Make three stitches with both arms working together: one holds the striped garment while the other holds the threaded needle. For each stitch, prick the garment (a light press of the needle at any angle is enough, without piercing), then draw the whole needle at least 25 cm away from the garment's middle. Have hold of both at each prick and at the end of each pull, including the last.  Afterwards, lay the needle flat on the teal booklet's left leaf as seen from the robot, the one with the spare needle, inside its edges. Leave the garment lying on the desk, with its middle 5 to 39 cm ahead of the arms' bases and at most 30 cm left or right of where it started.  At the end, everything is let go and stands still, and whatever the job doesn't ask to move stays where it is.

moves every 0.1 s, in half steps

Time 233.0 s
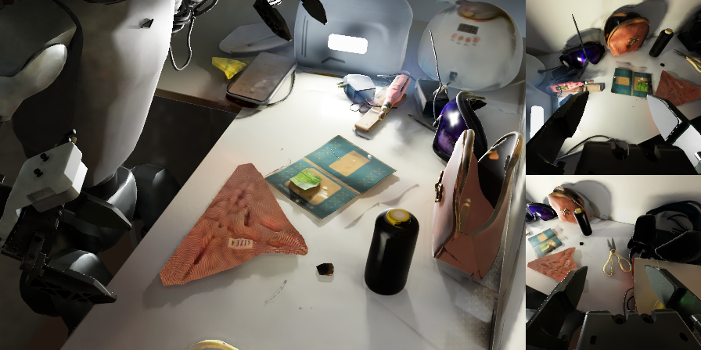C538 R471611361584555503499507400082e413610383 L523614486559557443433495426082e465614508

R500504500e500500500
R502514502498496504500e498500502
R506528506495492510500e498502504
R509544509493486515500e496502506
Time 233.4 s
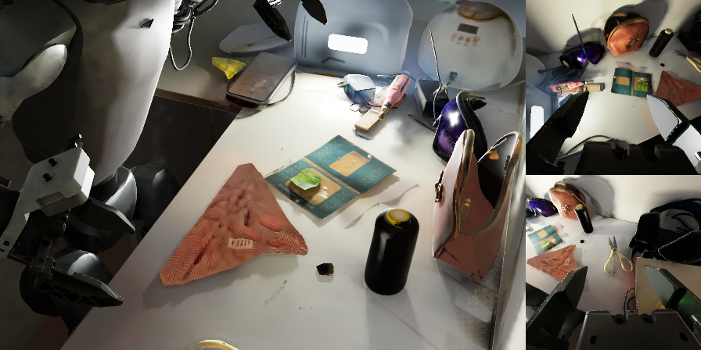C538 R472613362583556505502507400082e413610383 L523614486559557443433495426082e465614508

R511560515491482519500e495502510
R512572523491476521500e493502513
R513580535489470521500e493504515
R513586547489464521500e493504517
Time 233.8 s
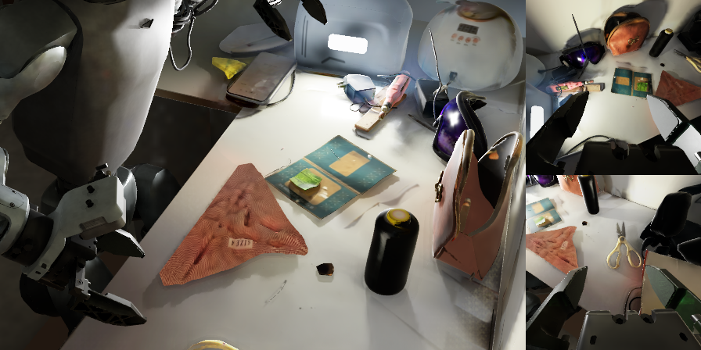C538 R474627367573567514517503401082e412610386 L523614486559557443433495426082e465614508

R512588561489458517500e493504519
R512586577491454513500e491504521
R507580592495452508500e490504523
R505572600498452504500e491504521
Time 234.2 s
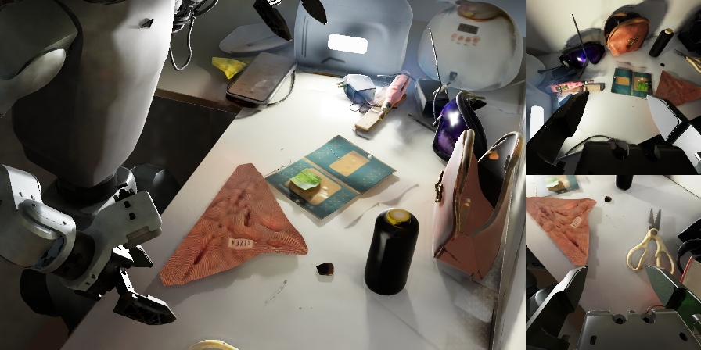C538 R475642380561574529542501409082e410611389 L523614486559557443433495426082e465614508

R502562606502452500500e491502521
R500550608504456498500e493502519
R495536605506460496500e493502519
R495524595506466494500e493500517
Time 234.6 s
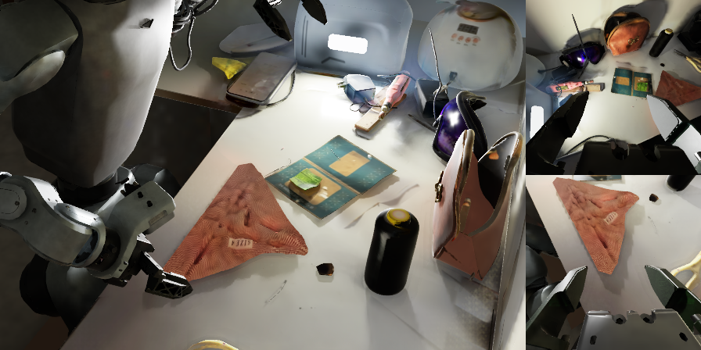C538 R474651397552573545563502422082e409612392 L523614486559557443433495426082e465614508

R493514577506472494500e493500515
R496506552506482494500e497500508
R498500528504492496500e496500506
R499498514
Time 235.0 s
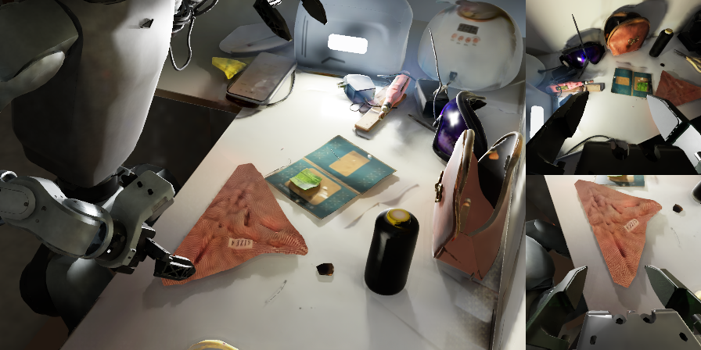C538 R473652404549571551570502429082e408611394 L523614486559557443433495426082e465614508

R501498508
R501496508
R501496508
R501496508
R502496506
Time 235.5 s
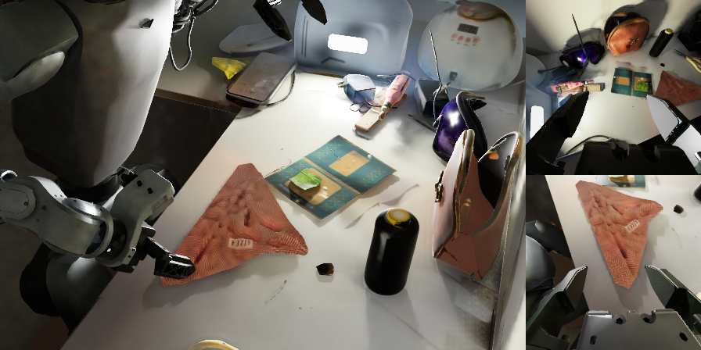C538 R473652404550570551570502429082e408611394 L523614486559557443433495426082e465614508

R502498504
hold
hold
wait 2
R502500498 L500500500500500500460
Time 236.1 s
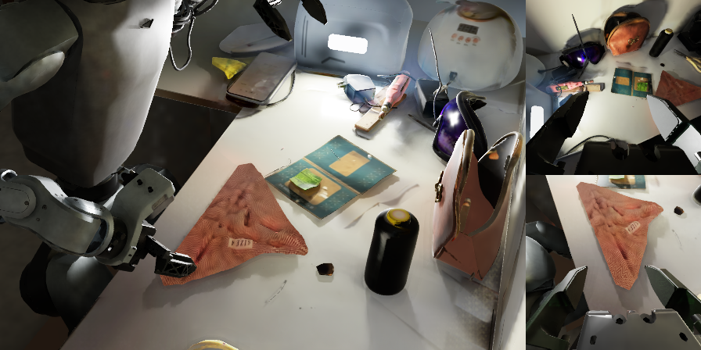C538 R473652405550570551570502429082e408612394 L523614486559557443433495426075e465614508

R504502496 L500500500500500500460
R504504494500498500500 L500500500500500500463
R502506494 L500500500500500500482
R502504494 L500500500500500500493e486488507
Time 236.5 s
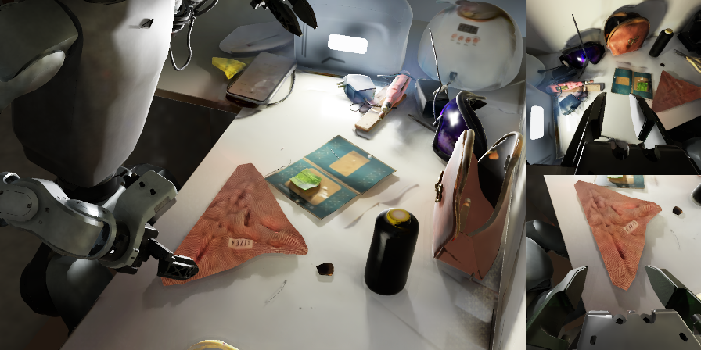C538 R474653404550570551571502429082e409612394 L523614486559558443433495426031e465614508

R502504494500498500492 Le485484509
R502504494500498500492
R501504492 L502496500
R503504492
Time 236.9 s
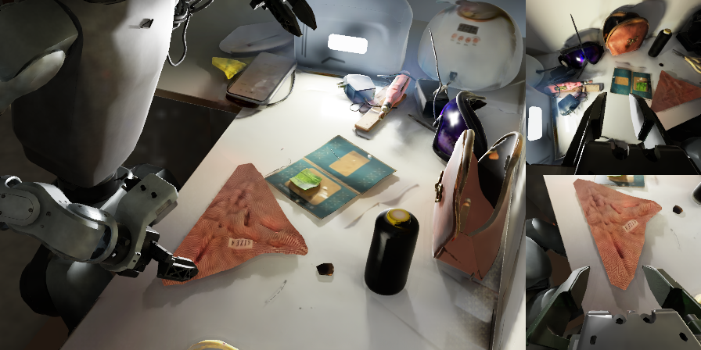C538 R475653403550570552571501430075e410612393 L523614485558557442432495427031e463612509

R503504492
R501504492500498502500 Le485482509
R501504492 Le485482509
R501504492 L500498496
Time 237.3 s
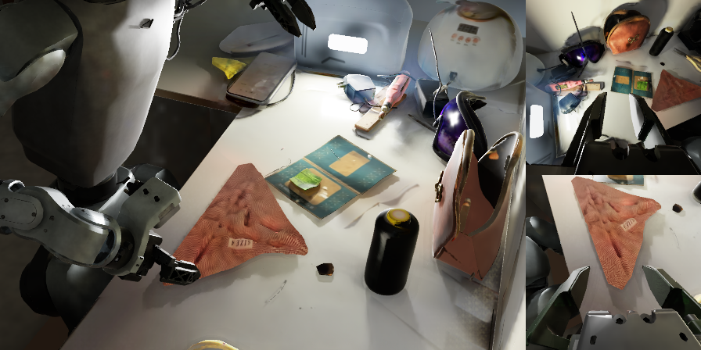C538 R475654402549570552572502430075e411613392 L522614486558558443433495426031e461610510

R503504492 L502496498
R502504494
R502504494
R500506496
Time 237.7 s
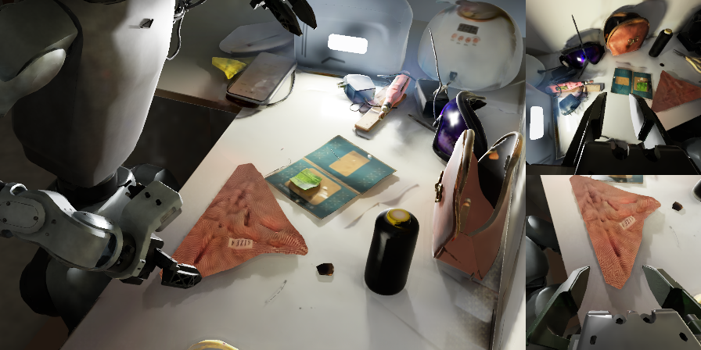C538 R476655402549570552572502430075e411613392 L523614486559557443433495426031e461610510

R500508496 Le490488505
R500508498 Le488488507
R500506500
R500506500
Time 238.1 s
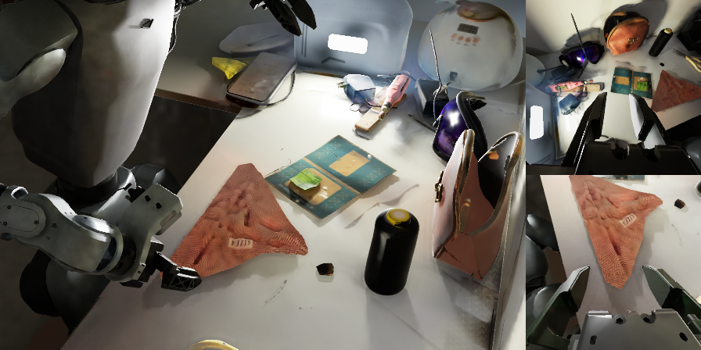C538 R475656402548570552572502430075e411613392 L522614486558558443432495426031e460609511

R500508498
R500510498
R500510498
R502508498
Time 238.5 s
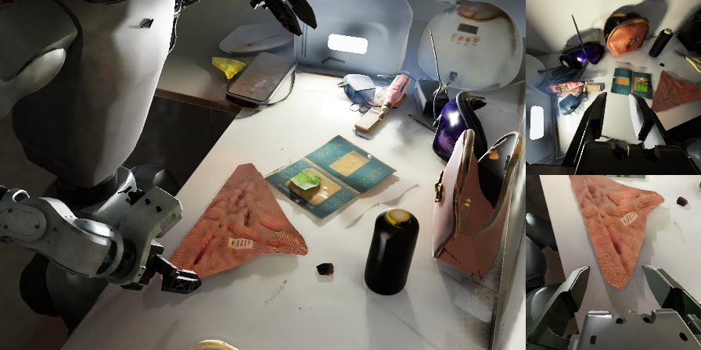C538 R475657402548570552572503430075e412614392 L523614486559557443433495426031e460609511

R502508498
R500508498 Le492490505
R500508498 Le490488505
R500508498
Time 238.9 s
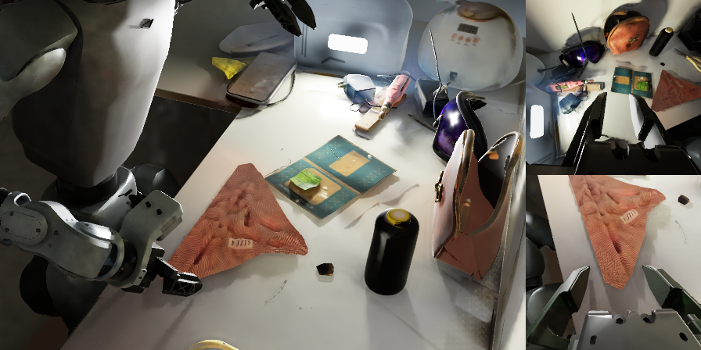C538 R476658402549570552572502431075e412614392 L522614486558558443433495426031e459607512

R500510498
R500500500500500500500
R500500500
hold
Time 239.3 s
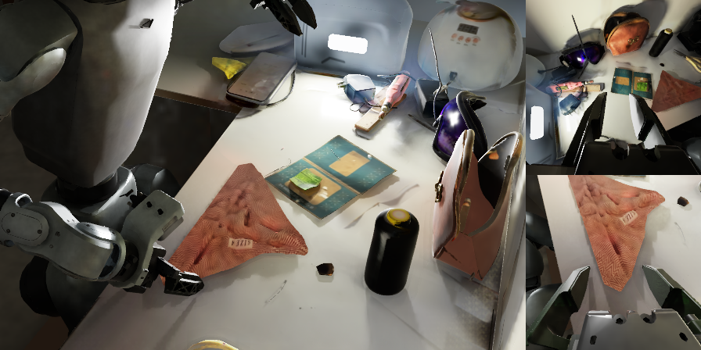C538 R476658402549570553572501431075e412614392 L523614486559557443433495426031e459607512

hold
R500500500500500500460
R500502500500500500460
R500502500500500500460
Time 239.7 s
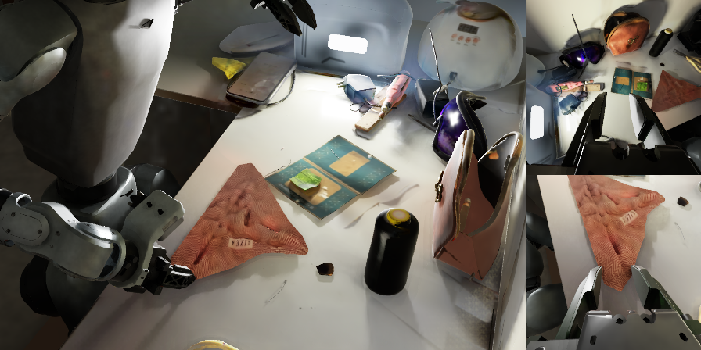C538 R476658402549570552572501431039e412614392 L523614486559557443433495426031e459607512

R500502498500500500460
R500502498500500500464
R498502498500500500464
R498502498500500500464
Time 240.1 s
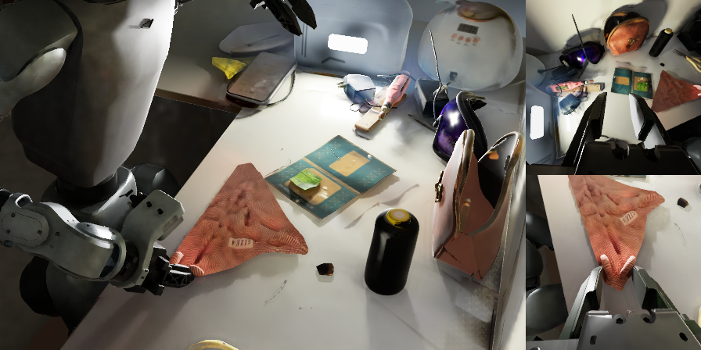C538 R476658402549569553573501431037e412614392 L523614486559558443433495426031e459607512

hold
hold
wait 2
L502500498500502500500e502500500
L505500492498506498500e506502500
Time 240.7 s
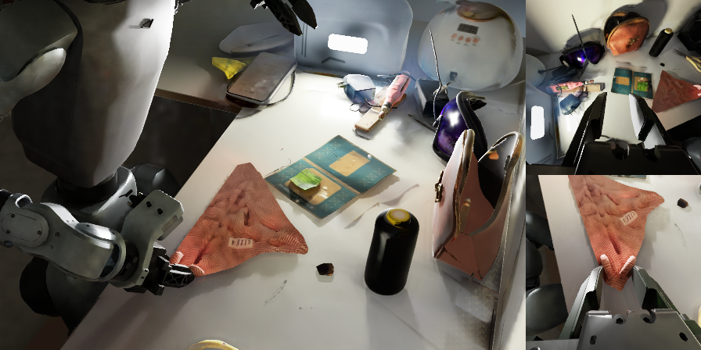C538 R476658402549569553573500432037e412614392 L523614486559558443433495426031e459607512

L511502483494512496500e512506499
L518506473490518495500e518510499
L522510464490524495500e524510498
L523514456490530495500e530510498
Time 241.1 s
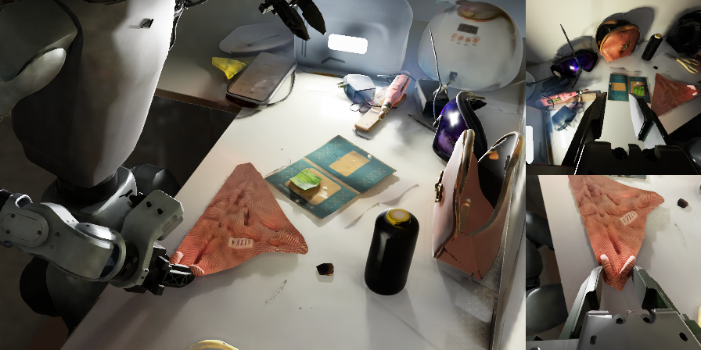C538 R476658402549569553573500432037e412614392 L526614481553552433424494435031e462609512

L525518450490534495500e534512498
L522524444489538493500e538512495
L518532439491542493500e540512495
L513540433493546492500e542510493
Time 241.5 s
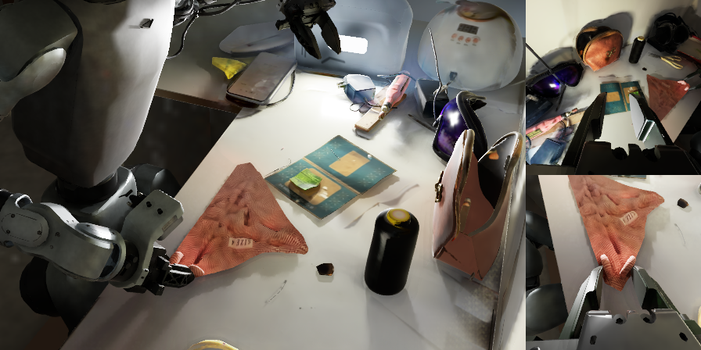C538 R476658402549569553573500432037e412614392 L530618471539545420411495454031e469611511

L505546431498548494500e546508493
L495552430500552494500e545508491
L485560433504554494500e545506489
L475566438508556493500e543504489
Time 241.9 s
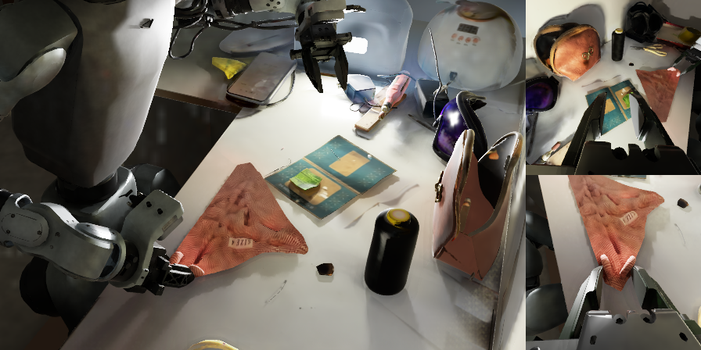C538 R476658402549569553573500432037e412614392 L529627460515544412402499483031e477612509

L466570446512556493500e541502489
L457570457514556495500e539500489
L452570467516556495500e537498489
L448568480516556495500e535496489
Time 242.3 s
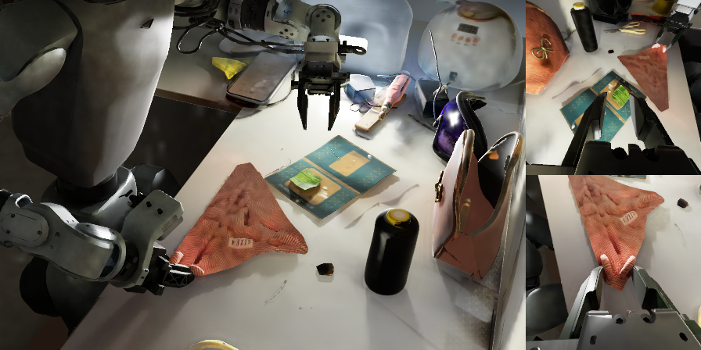C538 R476658402549569553573500432037e412614392 L522639454488552415401502515031e484612508

L447566490516554495500e533496490
L448560500516550497500e529494490
L450552508516546497500e526494492
L457544513514540499500e522494492
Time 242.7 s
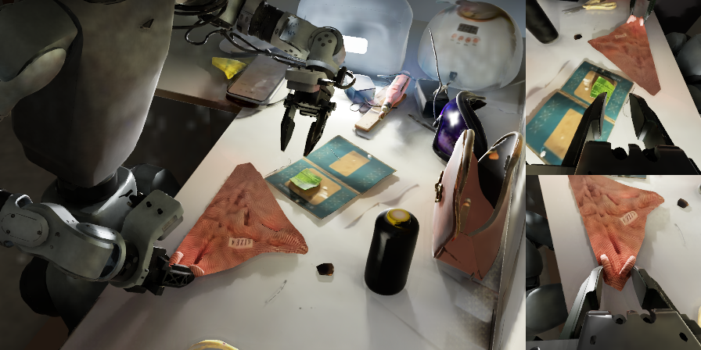C538 R476658402549569553573501432037e412614392 L513650454466560427410501543031e489611506

L465534515512534499500e518496493
L475524514508526499500e514496495
L485514509506518498500e510498497
L492504503502510498500e506498498
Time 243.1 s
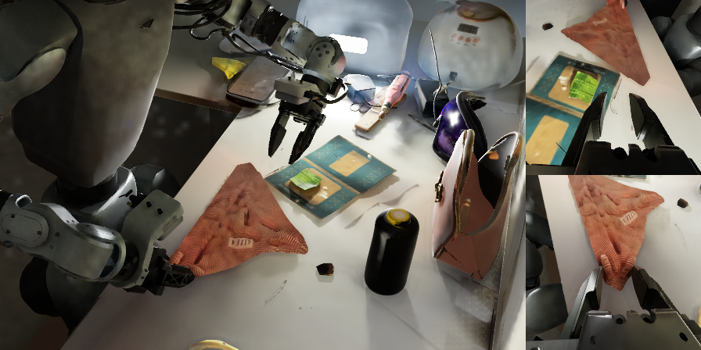C538 R476658402549569553573501432037e412614392 L509654457457563436416498554031e491610505

hold
L502496496
L502496496
L502496496
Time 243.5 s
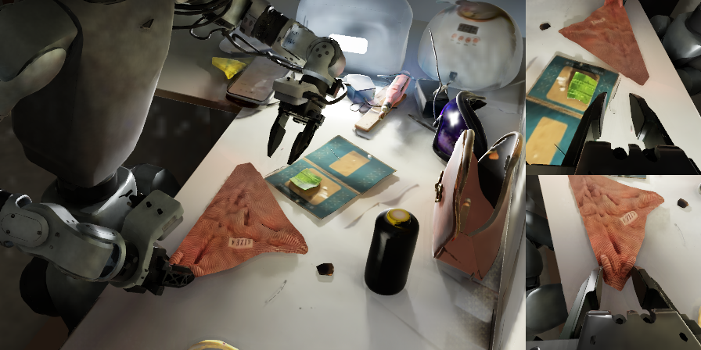C538 R476658402549569553573501432037e412614392 L508655457456563436417498555031e491610505

L502498496
L502498496
hold
hold
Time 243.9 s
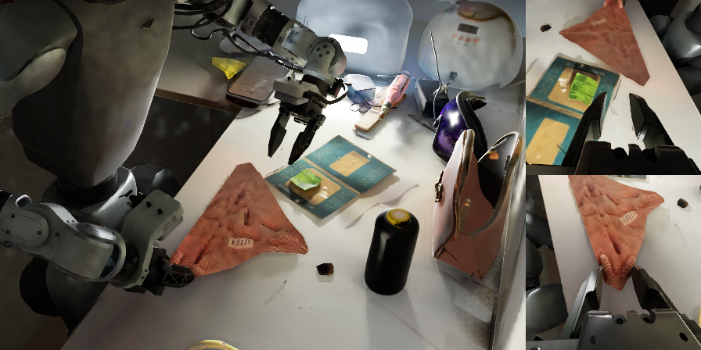C538 R476658402549569553573501432037e412614392 L509654457456563436417499556031e491610505

hold
L498502498500508500491
L496502498500516500491
L494506498500518500495
L492508501502520502491e523492488
